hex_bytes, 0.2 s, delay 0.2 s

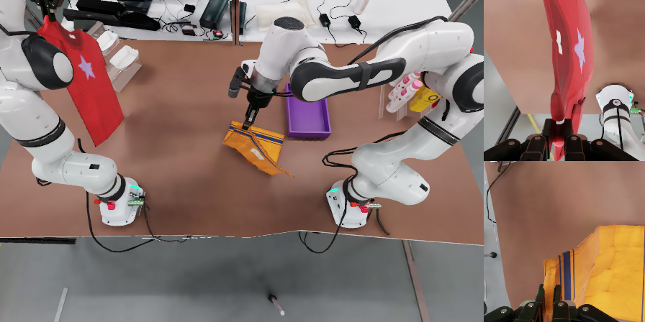R 24 708 409, -29 93 -23, 21 30 93, 11. L -625 533 712, -23 86 -45, 97 16 -18, 11. Camera 1088, 1 93 36, 100 -1 0

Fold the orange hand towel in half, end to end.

7E977792B7FD7AC7F1FF5800800800800800800FE9
